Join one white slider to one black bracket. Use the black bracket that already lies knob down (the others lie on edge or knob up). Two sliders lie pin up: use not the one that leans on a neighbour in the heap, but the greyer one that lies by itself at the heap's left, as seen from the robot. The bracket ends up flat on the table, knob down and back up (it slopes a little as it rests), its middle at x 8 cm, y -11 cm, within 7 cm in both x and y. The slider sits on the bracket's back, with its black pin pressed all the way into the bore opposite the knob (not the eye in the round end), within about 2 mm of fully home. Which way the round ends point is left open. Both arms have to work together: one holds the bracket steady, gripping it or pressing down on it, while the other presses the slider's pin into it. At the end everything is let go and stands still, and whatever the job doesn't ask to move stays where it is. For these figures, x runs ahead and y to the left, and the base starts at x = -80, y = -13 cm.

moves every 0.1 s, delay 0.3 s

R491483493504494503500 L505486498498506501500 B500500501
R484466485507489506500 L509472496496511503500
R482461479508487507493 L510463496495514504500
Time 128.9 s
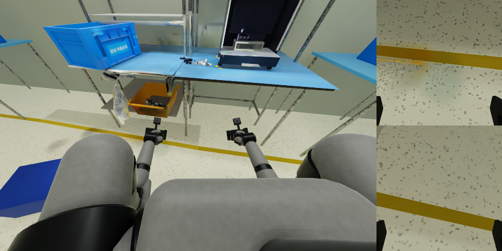C546 R584658384513567573598480501089e574603267 L444657386489567573598519498089e453603269

R485467475507488506493 L510463496495514504500
R484468475507488506492 L510464495495514504500
R481465478508487507500 L511465495495514504500
R481462479509487507494 L510465495495514504500
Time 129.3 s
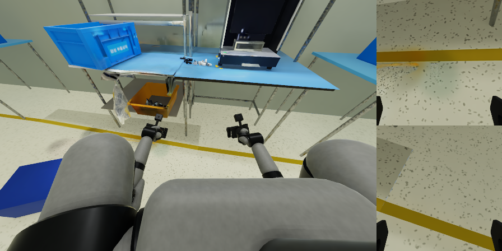C546 R576642381495558582598488514084e578604258 L448648384497571570596522482090e446600269

R482463479508487506500 L510463496495514504500
R481464479508487507493 L510463495495514504500
R480462480509487507495 L511463495495514504500
R479462479509487507494 L510463495495514504500
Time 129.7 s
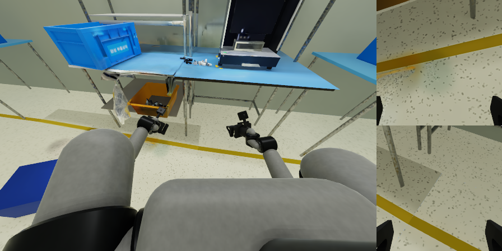C546 R567625373474545585595495531076e583604246 L453634382506576564589525462090e435593271

R479463479508486507500 L510463495495514504500
R480462480508487507494e510494487 L509462495495514504500
R480461481509487506495e510493490 L510462495495514504500
R479461481509487506493 L510463495495513504500
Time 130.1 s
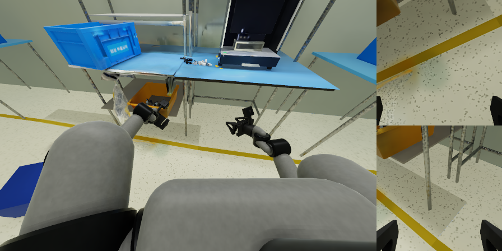C546 R559608366453529584587499549068e585603239 L458621380514582556579525443090e426580276

R479462481509487507500 L510462495495513504500
R479461481509487507494 L511462495495514504500
R480463482508487505500 L511461496496514504500
R478464481508486504494 L509461497496514504500
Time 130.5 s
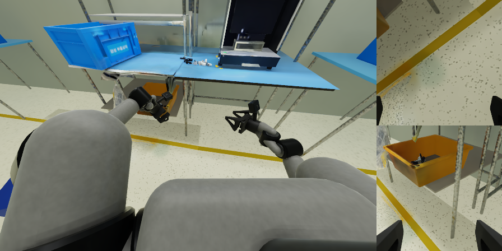C546 R549590358436511576576501565059e590599235 L463607378520586546565523427090e420565281

R478465481508486505500 L506462497496513504500
R477465481508487505493 L507462497496513504500
R477465481508487505495e528437527 L508462498496513504500
R475467481507486504494 L508463497496513504500
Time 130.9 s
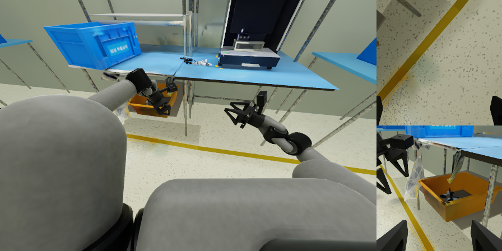C546 R541572351422493562562498578052e610580238 L469593375525591534547519414090e418548285

R476467481507486505500 L509462497496513504500
R475464481508485506494 L510462497496513504500
R475463481508485506500 L511462497496514504500
R475461481509486505493 L512463496496514504500
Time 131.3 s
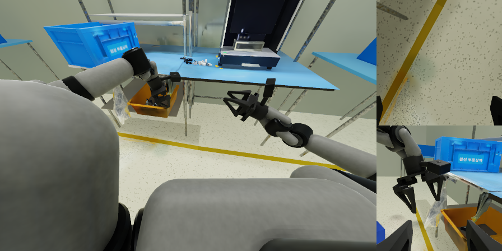C546 R533554344414477546548492587044e621557248 L473580373526594522529514405090e420535287

R474459480510486506495 L512464496496513504500
R475461481509485506494e488456534 L512464496496513503500
R474462481509485505500 L512464496495514503500e516469503
R476461482510486506494 L512464496495514504500e518467503
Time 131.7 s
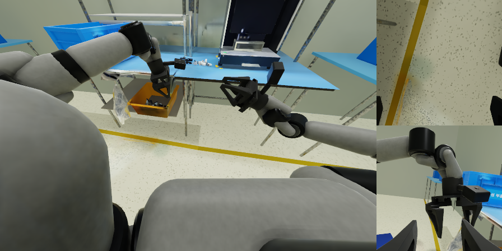C546 R525537337410463525532484593035e621541259 L477565371524597511509509401090e423525289

R476462482510486506495 L513461495496514503500
R484480490505492502500 L510473497499509502500
R493497498e497500504 L504492498e506490499
R499503501e502507499 L501504498
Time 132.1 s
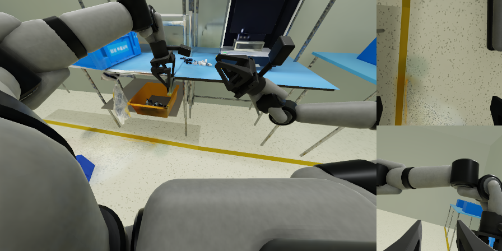C546 R516520329412452500515472595027e616527271 L481552370520598499489501401090e429515291

L500503500
R500501502 L501499501
L501499501
hold
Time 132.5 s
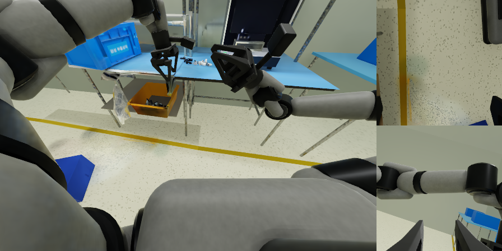C546 R513516327413451494511470595026e614524274 L483548369517598496484499401090e432511291

hold
B505501499
B510501498
B515502497
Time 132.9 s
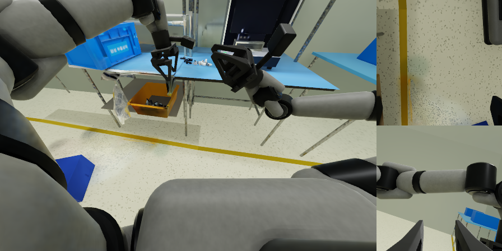C546 R513516327413451494511470595026e614524274 L483548369518598497484500401090e432511291

B518502497
B519503497
B519503496
B519503496
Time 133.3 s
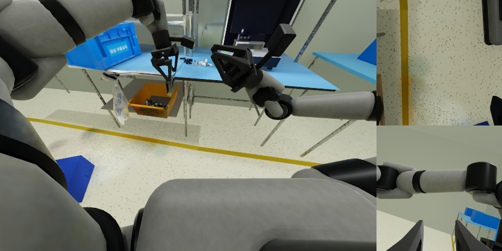C546 R515516327413451493510470595026e616524275 L484548368518598497485500401090e434511290

B520503496
B520504496
B520504496
B519504496
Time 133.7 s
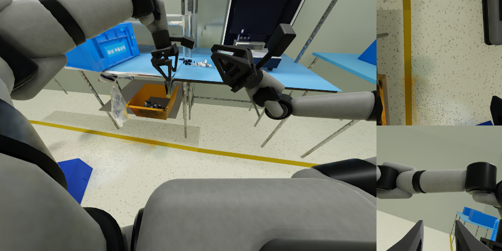C546 R514516327413451493509470595026e616524275 L484548368518598497486500401090e434510289

B519503496
B519503496
B519503497
B520503497
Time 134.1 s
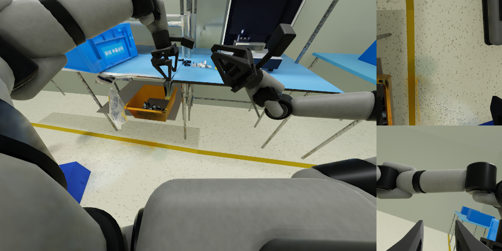C546 R509515326413451493510470595026e610523274 L478546368518598497485500401090e428509289

B520504496
B520504496
B520504496
B519503496
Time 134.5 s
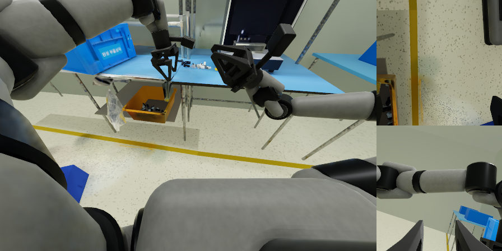C546 R516518326413451494510470595026e618525273 L486549368518598497485500401090e435512289

B519503496
B519503496
B519503496
B519504496
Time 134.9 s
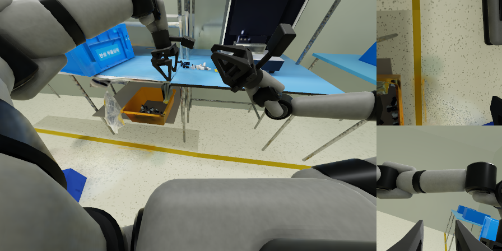C546 R514515325413451493509470595026e616523273 L483547367518598497486500401090e433509288

B520504496
B520504496
B520503496
B519503496
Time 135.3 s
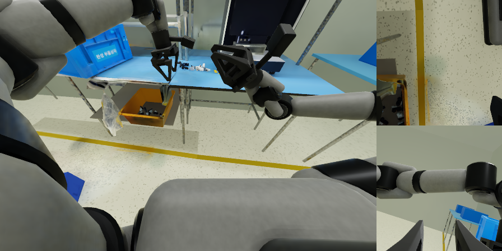C546 R512513324413451493510470595026e614521271 L482545365518598497485500401089e432508287

B519503496
B519503496
B519504496
B520504496
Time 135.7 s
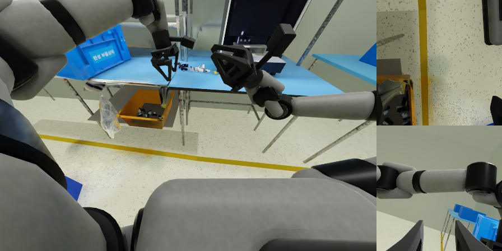C546 R515520331413451493509470595026e617527279 L485551372518598497486500401089e434514293

B520504496
B520503497
B520503497
B519503496
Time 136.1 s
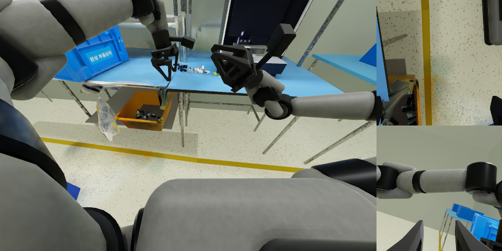C546 R516517332413451492509470595026e618525281 L485549373518598497486500401089e436511294

B519503496
B519504496
B519504496
B519504496
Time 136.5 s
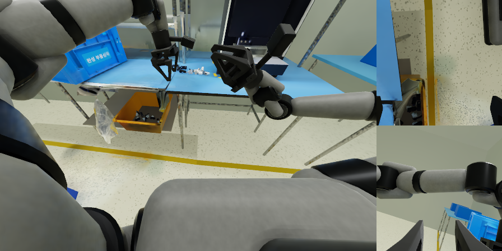C545 R513513326413451493509470595026e615521274 L483545367518598497486500401089e433508289

B519503496
B519503496
B520503496
B520503496
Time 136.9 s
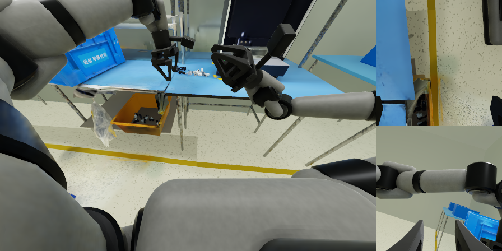C546 R513519328413451493510470595026e615526275 L483550369518598497485500401089e433513290

B520504496
B520504496
B519504496
B519504496
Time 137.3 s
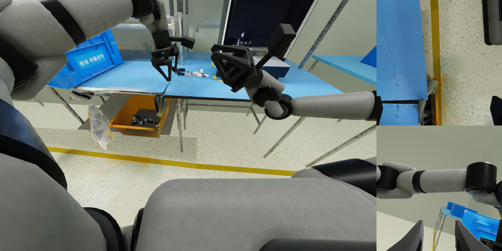C546 R512515327413451494510470595026e614523274 L482547368518598497485500401089e431510290

B519503496
B519503496
B519503496
B519503496
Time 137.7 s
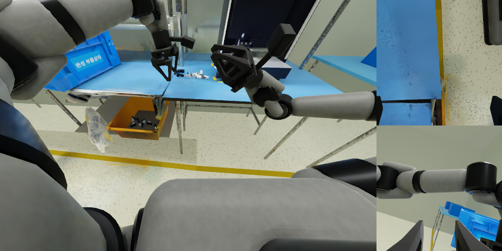C546 R515515328413451494510470595026e617523275 L485547369518598497485500401089e435510291

B519504497
B520504497
B520504496
B520503496
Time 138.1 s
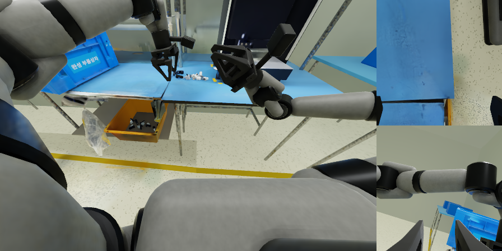C546 R515517327413451493509470595026e616524275 L484548368518598497486500401089e434511289

B520503496
B519503496
B519503496
B519503496
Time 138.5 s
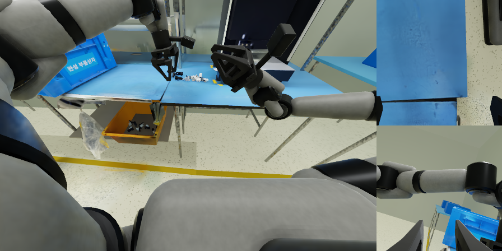C546 R515516325413451493509470595026e617524273 L485548367518598497486500401089e435511288

B519503496
B519503496
B519504496
B519504496
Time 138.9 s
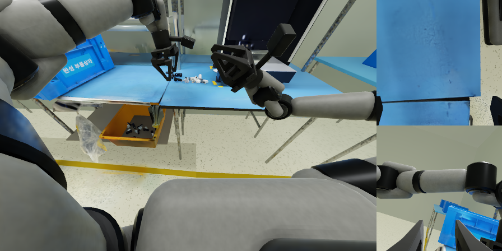C546 R515517325413451493509470595026e616524273 L484548366518598497486500401089e434511287

B519504496
B520503496
B520503496
B520503496
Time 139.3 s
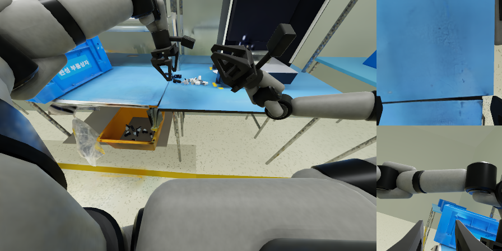C547 R512517328413451494511470595026e613524274 L483548370518598497484500401089e431511292

B520503496
B519503496
B519503497
B519503496
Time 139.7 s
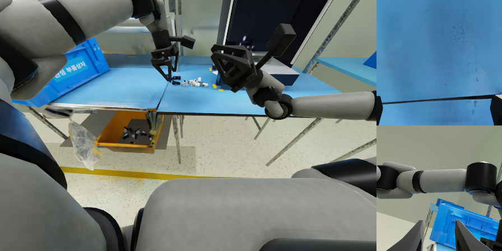C546 R515518327413451493509470595026e617526276 L485550369518598497486500401089e434512290

B519503496
B519503496
B519503496
B519503496
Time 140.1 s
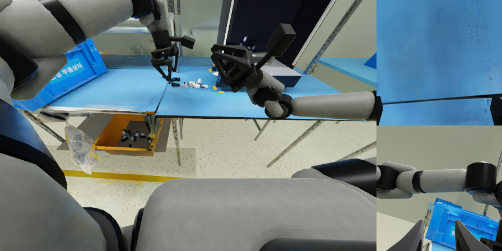C546 R512514329413451495511470595026e613521275 L482545371518598497484500401089e431508293

B520503496
B520503496
B520502496
B520502496
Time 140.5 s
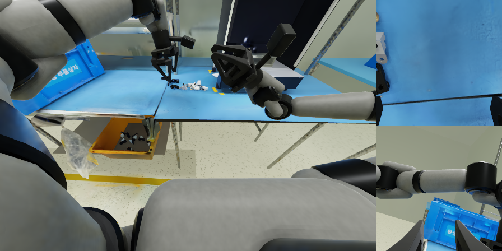C546 R515516327413451493509470595026e617524275 L485548368518598497486500401089e435511289

B519502496
B519502496
B519502496
B519502497
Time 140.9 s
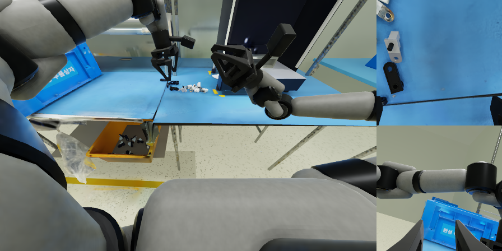C547 R513517325413451494511470595026e614525272 L483549367518598497484500401089e432511289

B520502496
B520501496
B520501496
B520501496
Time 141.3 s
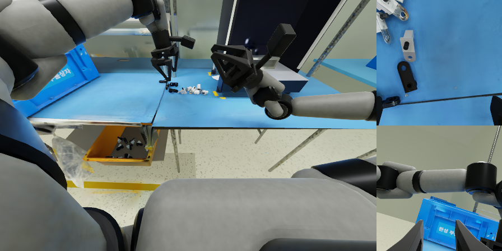C546 R509513327413451493510470595026e610521275 L478545369518598497485500401089e428508290

B520501496
B519502496
B519502496
B519502496
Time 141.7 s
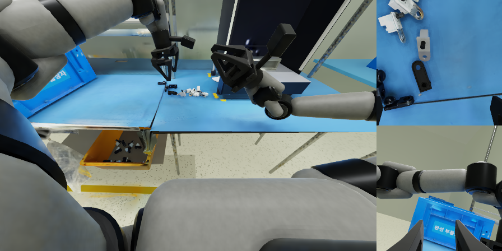C546 R514518326413451493510470595026e616525274 L484549368518598497485500401089e433512289

B520501497
B520501497
B520501496
B520501496
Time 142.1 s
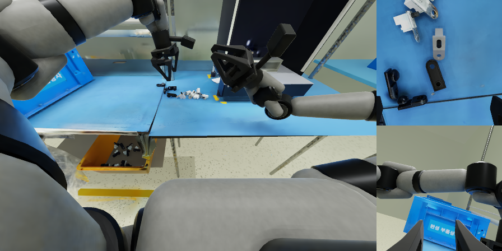C547 R514519324413451493510470595026e615526272 L484550366518598497485500401089e433513287

B520501496
B519502496
B519502496
B514501497
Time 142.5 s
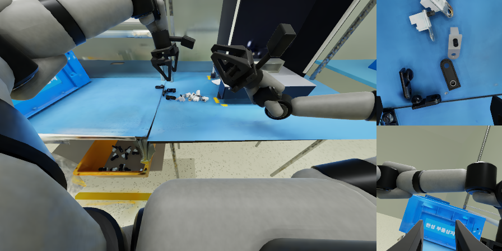C547 R515517325413451494511470595026e617525272 L485549367518598497484500401089e434512289

B510500498
B505500499
hold
hold
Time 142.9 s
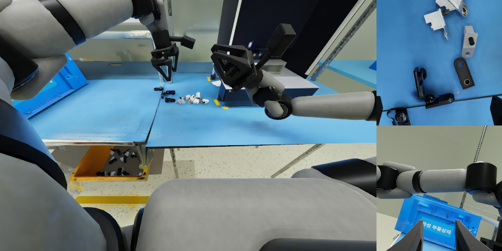C546 R515514328413451493510470595026e617522275 L485546369518598497485500401089e434508290

hold
L503510492500499499482
L505520484499499499482
L505525479498500499474
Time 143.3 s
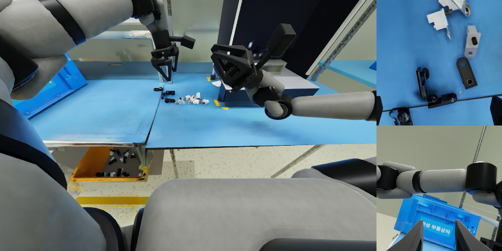C546 R514517325413451494511470595026e615525272 L484549367518598497484500401089e432512289

L503524483499499499483e495493488
L502518487500499500492e498489488
L501506494
L502500496501500500482
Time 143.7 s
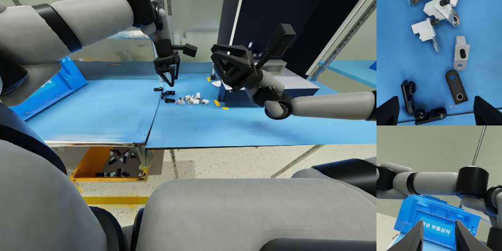C546 R514517325413451494511470595026e615525272 L486556362520598497484500401056e430512286

L503506493500500499482
L503508492500499500491
L501509493e501494495
L501509494e502493495
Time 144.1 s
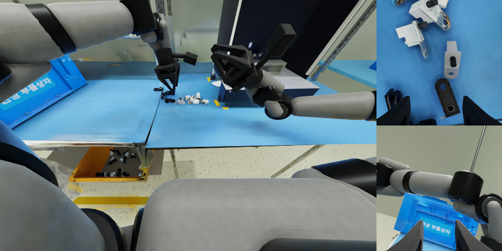C546 R514517325413451494511470595026e615525272 L487559359520598497485500401037e429510283

L501505496
L500502498
L500504496
L501504496
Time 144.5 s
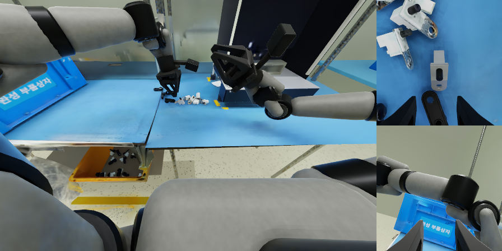C546 R514517325413451494511470595026e615525272 L488563356520598496486499401033e429509282

L501502498
L500502499
L501502499
hold
